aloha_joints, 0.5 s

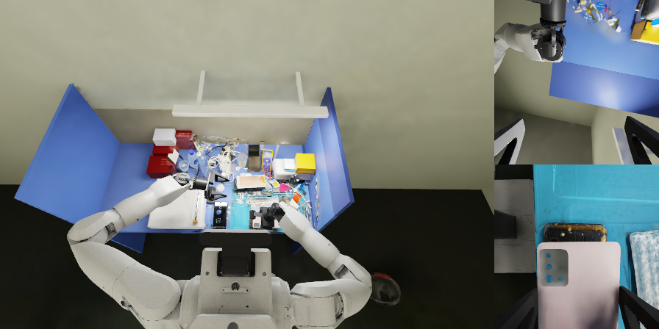R joints -10 -43 42 111 23 -40 69, 398 -108 50, -1 34 -94, 100 0 -1, 71. L joints 62 60 -89 -100 -108 9 -52, 491 80 291, -10 -99 -11, 98 -8 -17, 89. Camera 18 -21 1404, 48 0 -88, 2 -100 1
[1.083, 1.053, -1.559, -1.747, -1.879, 0.158, -0.916, 0.99, -0.175, -0.752, 0.729, 1.932, 0.403, -0.705, 1.204, 0.79]

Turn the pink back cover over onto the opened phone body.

[1.083, 1.053, -1.560, -1.747, -1.879, 0.158, -0.916, 1.00, -0.165, -0.751, 0.726, 1.929, 0.397, -0.698, 1.200, 0.73]
